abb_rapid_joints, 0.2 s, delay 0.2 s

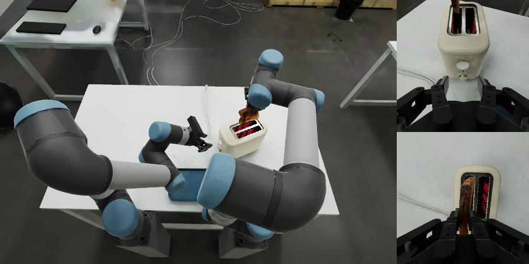R joints -199 -97 111 -107 -86 45, 466 -250 295, 8 4 -100, -89 -45 -9, 14. L joints -233 -89 147 -192 -99 9, 354 -59 190, 29 -64 -71, -91 -41 1, 48. Camera -160 -27 1065, 54 1 -84, 2 -100 0
T_ROB_R: MoveAbsJ [-199.1,-97.4,110.8,-106.9,-86.4,44.7], vmax, fine, tool0;
T_ROB_R: g_MoveTo 13.9;
T_ROB_L: MoveAbsJ [-232.9,-89.2,146.5,-191.5,-99.1,9.0], vmax, fine, tool0;
T_ROB_L: g_MoveTo 47.6;

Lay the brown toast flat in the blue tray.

T_ROB_R: MoveAbsJ [-197.4,-97.4,109.5,-103.9,-87.7,47.1], vmax, fine, tool0;
T_ROB_R: g_MoveTo 13.8;
T_ROB_L: MoveAbsJ [-230.6,-91.1,146.5,-189.3,-100.7,10.6], vmax, fine, tool0;
T_ROB_L: g_MoveTo 47.7;
